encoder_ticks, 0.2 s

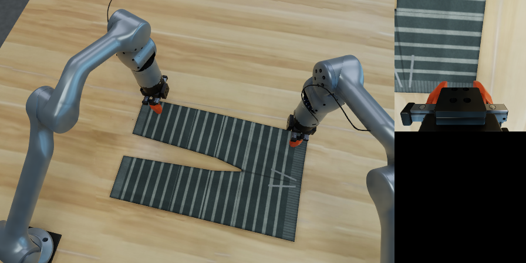R joints 27 135 -117 71 -1 -64, 429 -199 51, 1 0 -100, 100 0 1, 44. L joints -21 139 -124 72 -7 71, 457 188 42, -1 -14 -99, 100 -5 0, 45. Camera 28 -7 918, 38 8 -92, 20 -98 0
2350,3588,722,2851,2039,1323,44,1807,3630,637,2864,1965,2852,45

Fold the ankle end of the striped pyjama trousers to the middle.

2336,3612,693,2861,2043,1351,45,1807,3630,637,2864,1965,2852,46
